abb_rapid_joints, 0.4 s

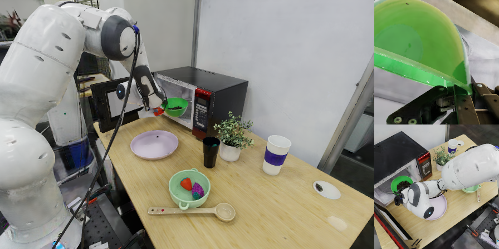R joints 12 39 21 -101 -142 149 119, 683 390 142, 85 22 -47, -39 87 -30, 7. Camera 58 -475 598, 59 63 -50, 74 -68 1
MoveAbsJ [12.5,39.2,20.9,-101.4,-141.8,149.3,118.7], vmax, fine, tool0;
g_MoveTo 7.4;

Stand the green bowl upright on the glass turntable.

MoveAbsJ [13.1,56.3,18.1,-72.0,-130.8,161.0,100.2], vmax, fine, tool0;
g_MoveTo 0.1;
